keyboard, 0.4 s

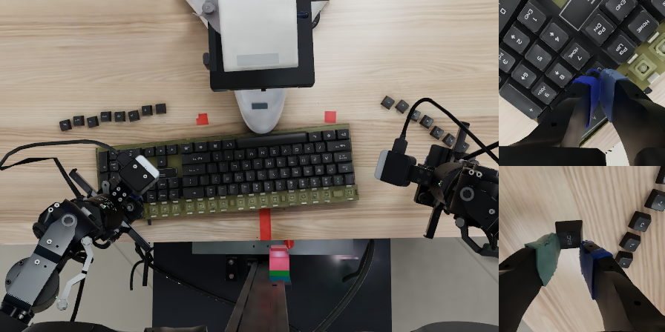R 244 787 45, 0 98 20, 26 -19 95, 15. L -218 813 4, 18 96 20, 71 1 -70, 0. Camera 853, -4 100 7, 100 4 0

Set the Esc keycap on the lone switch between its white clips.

R> a57 s13 i2 q7 j1 x4 L> a1 f2 s2
